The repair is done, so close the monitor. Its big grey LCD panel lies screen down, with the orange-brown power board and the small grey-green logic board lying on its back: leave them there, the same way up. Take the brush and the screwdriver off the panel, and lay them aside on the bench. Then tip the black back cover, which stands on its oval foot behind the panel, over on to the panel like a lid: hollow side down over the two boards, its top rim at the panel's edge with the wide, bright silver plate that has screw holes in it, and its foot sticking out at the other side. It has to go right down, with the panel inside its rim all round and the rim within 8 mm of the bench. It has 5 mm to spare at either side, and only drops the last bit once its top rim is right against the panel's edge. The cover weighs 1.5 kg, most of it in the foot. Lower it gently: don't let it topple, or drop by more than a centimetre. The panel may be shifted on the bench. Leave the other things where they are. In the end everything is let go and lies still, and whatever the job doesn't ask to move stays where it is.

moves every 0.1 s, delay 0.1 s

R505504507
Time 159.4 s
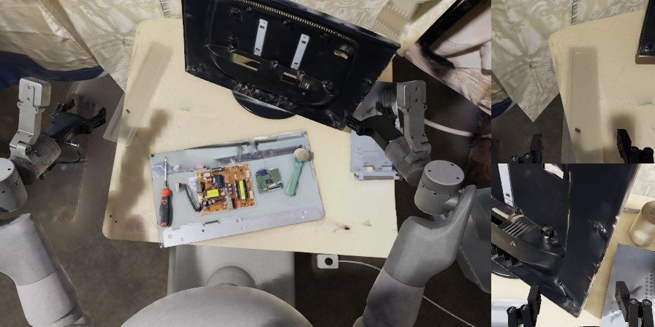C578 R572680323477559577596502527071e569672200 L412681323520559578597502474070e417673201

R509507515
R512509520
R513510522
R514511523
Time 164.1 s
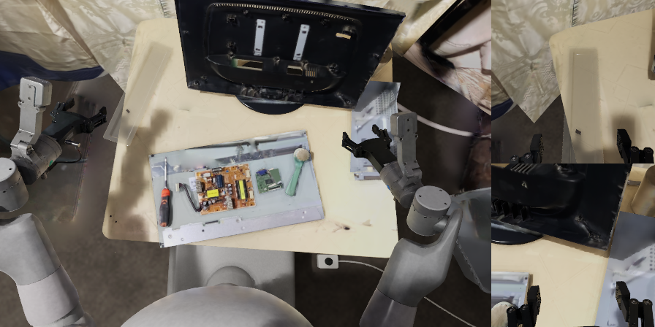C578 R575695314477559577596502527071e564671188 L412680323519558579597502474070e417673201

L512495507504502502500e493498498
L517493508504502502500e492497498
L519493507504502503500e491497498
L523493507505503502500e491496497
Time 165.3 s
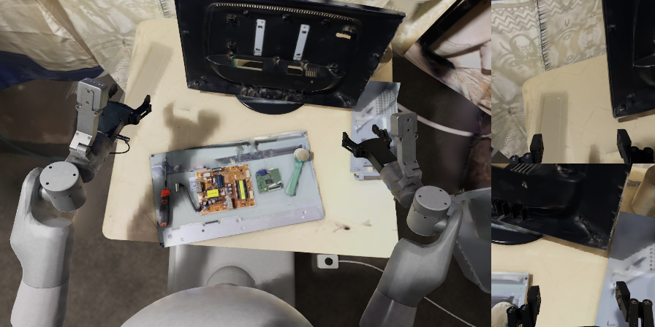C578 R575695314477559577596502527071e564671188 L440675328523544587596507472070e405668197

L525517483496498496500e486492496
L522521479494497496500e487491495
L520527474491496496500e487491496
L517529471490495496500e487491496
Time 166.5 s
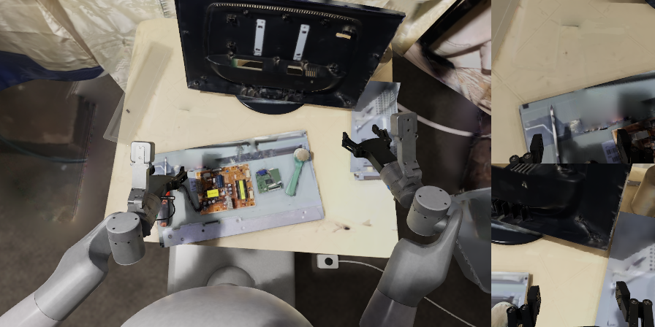C578 R575695314477559577596502527071e564671188 L453709289507577563600493497070e391657194

L495521461488497504500e494494498
L494516466490498504500e495495498
L496513472492499503500e495495498
L496509480494499502500e497496499
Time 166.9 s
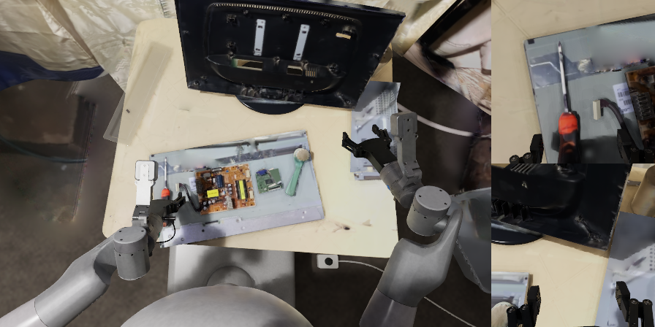C578 R575695314477559577596502527071e564671188 L451718274500587549600498502070e388655193

L498505487496499501500e498498500
L499501495e499499500
hold
hold
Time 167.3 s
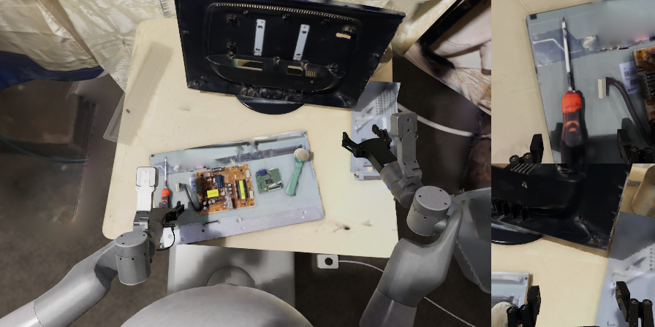C578 R575695314477559577596502527071e564671188 L450719270499589545600500504070e388654193

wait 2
R499499501e500500500
R497497504501500499500e502500501
R493494508503499499500e503500501
R489491513505498498500e505499502
R486489516506498497500e507499503
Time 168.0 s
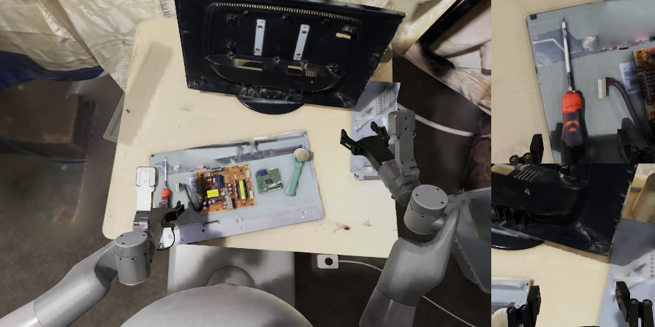C578 R574694315478558579596501527071e564671188 L450719270499589545600500504070e388654193

R481486518507498498500e509499504
R478483520508498498500e510498505
R475482521509498498500e511498505
R471481520509498499500e512498506
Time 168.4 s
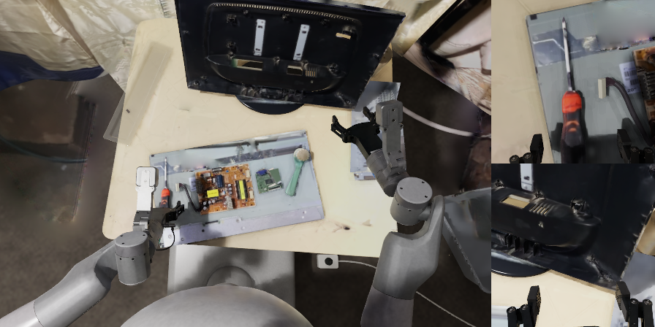C578 R566687324478548585596494528071e568670189 L450719270499589545600500504070e388654193

R469481518509499500500e513497506
R467480516509500500500e514497506
R466482513508500501500e514496506
R466485510507500503500e514496507
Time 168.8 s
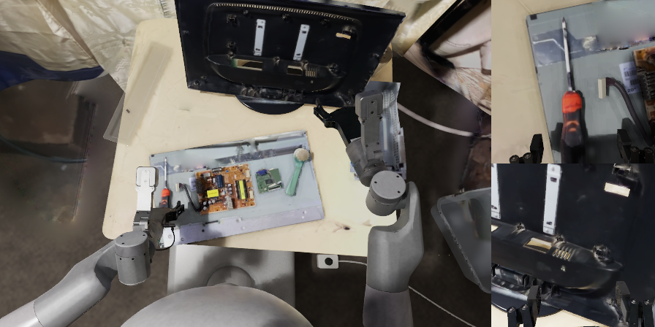C578 R556680330479538590596491526071e572669191 L450719270499589545600500504070e388654193

R468489506506502504500e515495506
R469493502504503505500e515494506
R470498497502503506500e515494506
R474503493501504506500e515494506
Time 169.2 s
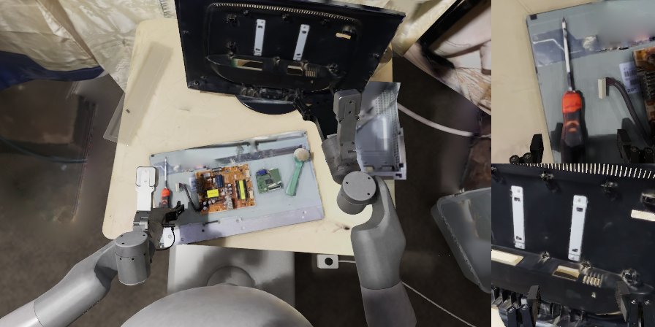C578 R542675333481528594598497521071e578667194 L450719270499589545600500504070e388654193

R478510489498505505500e515493506
R482517486496506505500e515493507
R485521482494507505500e514493507
R489527477491508504500e514492506
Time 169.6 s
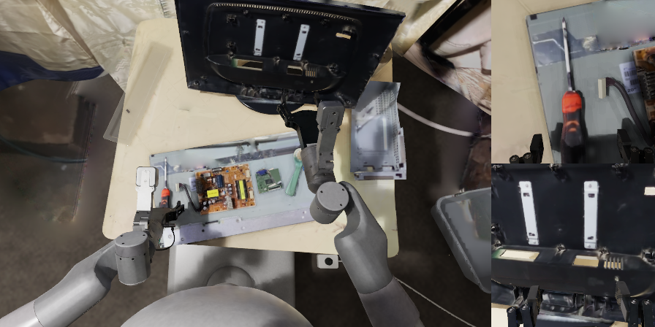C578 R535680328488530595599507510071e584665196 L450719270499589545600500504070e388654193

R493530474490508503500e514492506
R497534471489508502500e513492505
R501536468488508501500e512492504
R504535465488507500500e512492503
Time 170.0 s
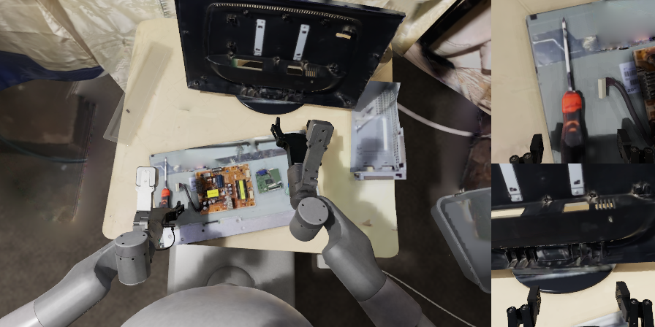C578 R533694317500544590599512495071e589662198 L450719270499589545600500504070e388654193

R507534464488507498500e511492503
R509533463488507497500e510493504
R509529464488506497500e509494504
R509524467489506497500e507494503
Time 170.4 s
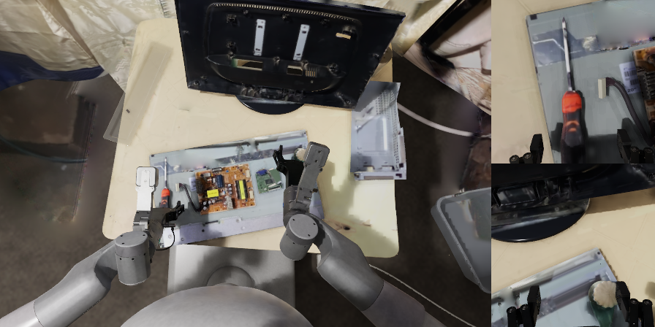C578 R537708301511560580598508481071e593659199 L450719270499589545600500504070e388654193

R509519472491505497500e506495503
R508515477493503497500e505496502
R507511483495502498500e504496501
R504506490497501499500e503498501
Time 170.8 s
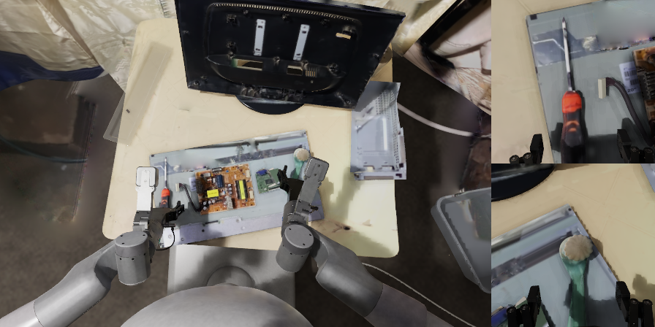C578 R541716290518568570596501473071e595657200 L450719270499589545600500504070e388654193

R502502496e501499501
hold
hold
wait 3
R500508508500500500482 L497507500500502500482
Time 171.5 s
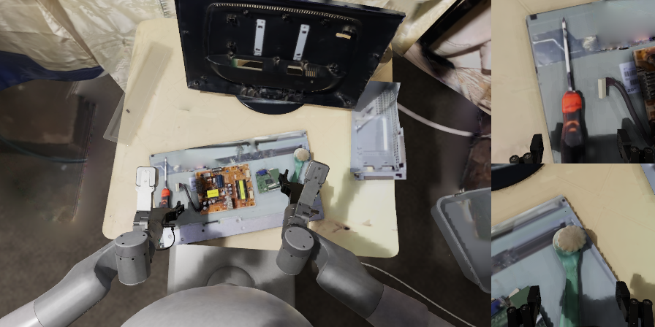C578 R541717288519570569596500473071e596657200 L450719270499589545600500504070e388654193

R500515515500499500482 L494513501500504500482
R500511512500499500488 L493511500500503501488
R501511507500500499484e491507494 L496510500500501501491
R500514506500500500486e489508492 L500511500500500500493
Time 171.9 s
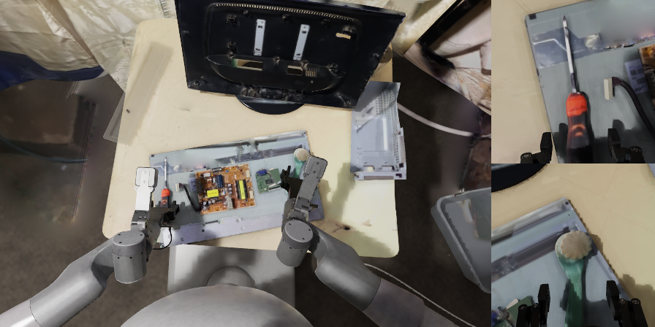C578 R541720293519569570597500474051e594658202 L448723270500589546600500500052e386652193

R501516503499500500491 L500511500
R502512504 L500509500
R500508503 L500506500e505504495
R499507502e493504493 L501505500e505504495
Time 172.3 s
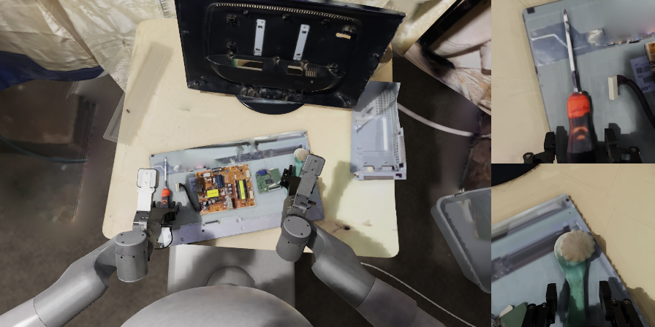C578 R542725294519570569597499474040e591660200 L448726270500589546600500500047e386653193

R500507501e493505492 L501506499
R501508498 L500505500
R501508499 L501505500
R500507500 L501505500
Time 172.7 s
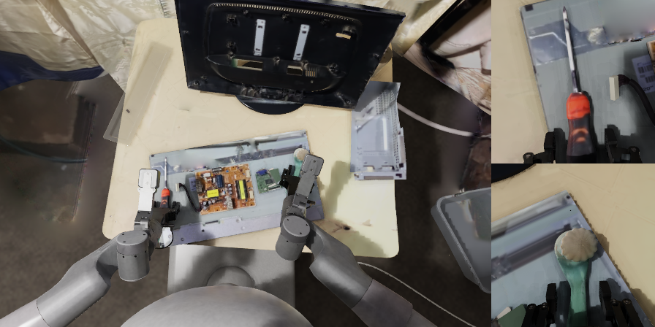C578 R542728295519569569597500474040e589662199 L448728270500589546600500500047e387654192

R500506500 L501504500
R499504500500500500460e495503495 L500502500500500500460
R499502500500500500460e496502495 L500501500500500500460
R500502499500500501474 L500501500500500500465
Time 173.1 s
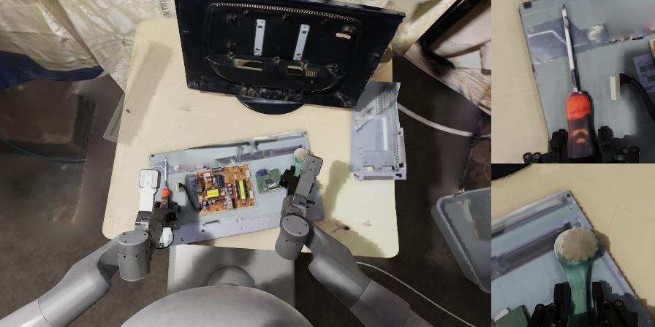C578 R542729295519569570597500474022e588662198 L448729270500589546600500500030e388654192

R500502499500500500484 L500501500500500500476
R501502499500500500484 L501500500500500500476
R501502499499500500484 L500500500500500500476
R500502499
hold
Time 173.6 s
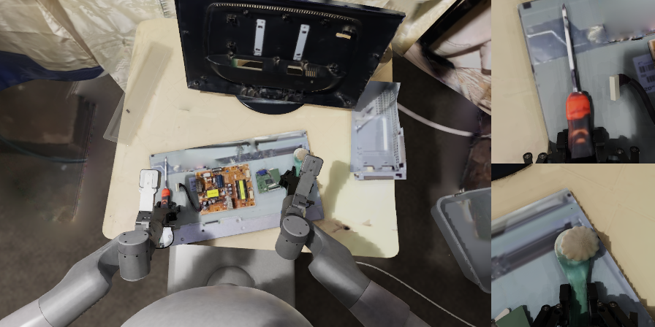C578 R541729295518569570597500474017e588662198 L448729270500589546600500500025e388654192

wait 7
R500491499 L500493500
R500480499 L500486500
R512474499501497500490 L492483501500499499490
R524475498502494500490 L483485500500498499490
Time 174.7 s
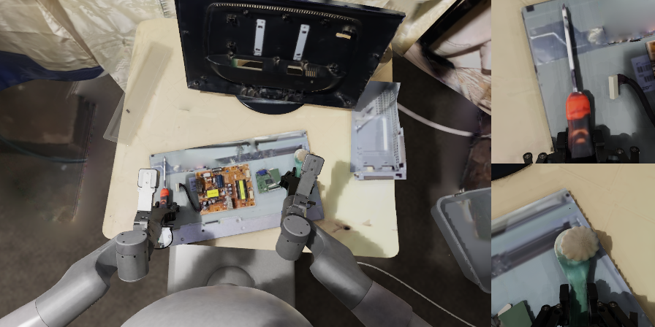C578 R542726294518571568597500475017e590660197 L447726270500589545600500500025e386653192

R525482497502494499490 L483489501
R525490496502494500490e526472490 L481496500500497500490
R530496494501492500490e529464490 L476500500500496500490e489483494
R537498492501492499490 L471501500501496500490
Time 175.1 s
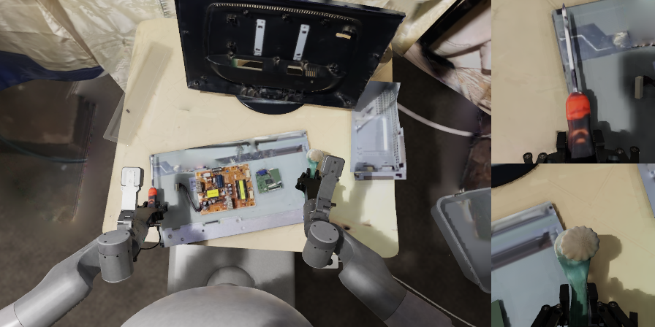C578 R552721292511570571599501484017e602649194 L440723270499589545600500504025e381646191

R525497496501494499490 L480501499
R524501496501494499490 L481504498500498501490
R525503496501493500490 L481507499500497500490
R530505494500494498490 L479507500499497501490
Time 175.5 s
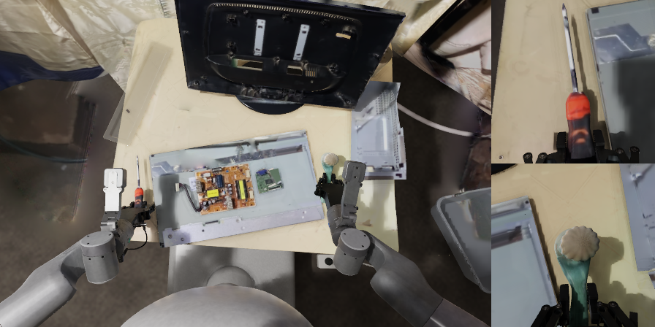C578 R563722289504570572600501494017e611636193 L431724270497589546600500508025e377640190

R519502497501496499490 L486505500
R509507499 L494506501
R502511501 L499509500
R499511502 L501509499
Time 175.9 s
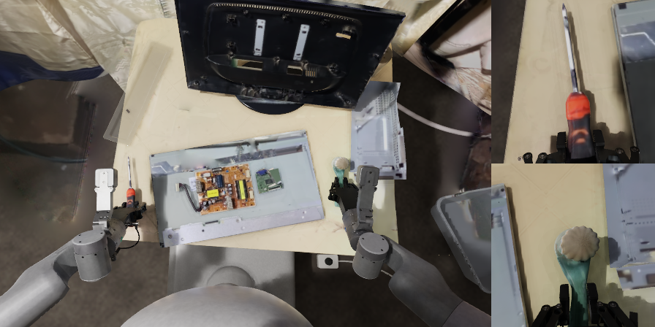C578 R570725288502570572600499498017e614629194 L426726270495589545600501510025e376637190

R498508503501499500490 L501507501
R499506503 L501505501
R499503503 L501503501
R498502503 L501503501
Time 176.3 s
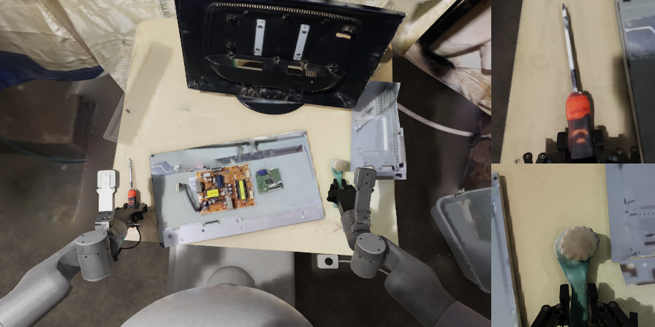C578 R571730287501570571600499499017e612633193 L426730269495589544600501510025e377639189

R497502503 L501503501
R497503503 L502504501
R498503503 L502504501
R498502502 L502502501
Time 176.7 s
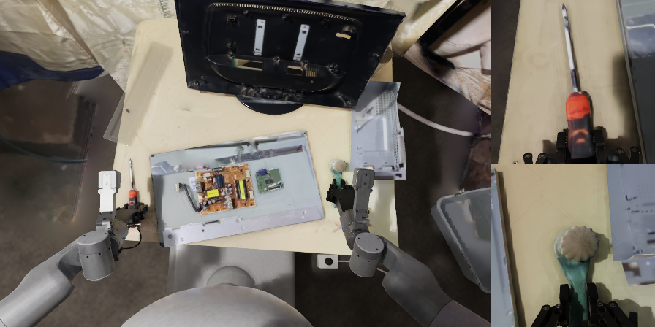C578 R571732288501570572600499499017e611635193 L426731269495589544600501510025e377640189

R498501500500499501522 L501500501501499499522
R498501499500499501522 L501500501501499499522
R499500499500499500518 L501501500500500500518
R500499501500499499505
